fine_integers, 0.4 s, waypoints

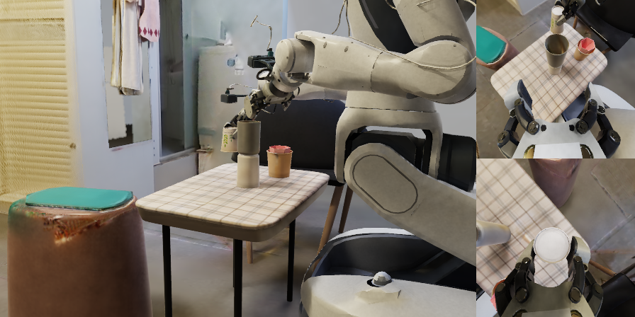R 544 -147 134, 44 48 -76, 74 -67 1, 61. L 326 82 250, 58 -58 -57, -67 -74 7, 108. Camera -102 1144 343, 42 -88 -20, -90 -43 1
54435,-14741,13354,-24790,-11084,-9182,6061,32568,8238,25019,23312,-8539,11843,10775

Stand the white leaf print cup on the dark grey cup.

54537,-14917,13707,-24768,-11117,-9236,5812,32569,8235,25022,23317,-8543,11836,10772
